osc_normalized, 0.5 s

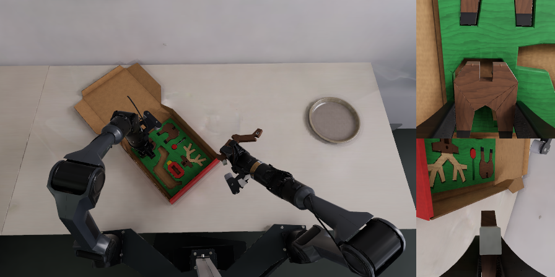R 282 -74 149, 61 60 -52, 38 35 86, 10. L 344 222 36, -1 0 -100, -75 -66 1, 51. Camera 7 -11 956, 37 -1 -93, -2 -100 0

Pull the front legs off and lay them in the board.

[-0.259, 0.135, -0.040, -0.045, -0.264, 0.429, 1.00, 0.000, 0.000, 0.000, 0.000, 0.000, 0.000, 0.78]
